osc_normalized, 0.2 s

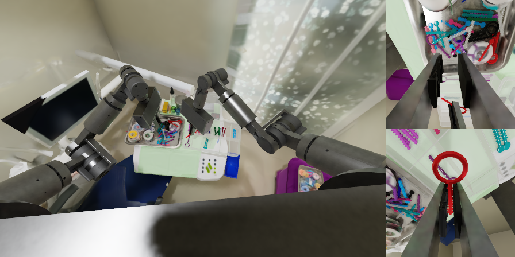R 495 -27 89, -14 19 -97, -81 -58 0, 6. L 530 132 140, -4 -16 -99, 96 -27 0, 15. Base. Head -5 58. Camera 64 -6 819, 53 -4 -85, -8 -100 -1

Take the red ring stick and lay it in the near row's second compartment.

[-0.015, -0.024, -0.022, 0.000, -0.013, 0.149, 0.92, 0.000, 0.000, 0.000, 0.000, 0.000, 0.000, 0.71, 0.000, 0.000, 0.000, 0.000, 0.000]
